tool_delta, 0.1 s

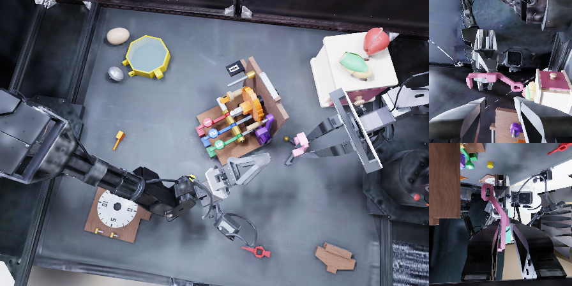R 158 506 106, -82 49 -30, 36 4 -93, 11. L 93 539 93, 91 -24 34, 22 97 9, 32. Camera 718, -1 97 23, 100 1 0

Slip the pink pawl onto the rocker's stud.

R509498510499500505489 L508501503501499499499
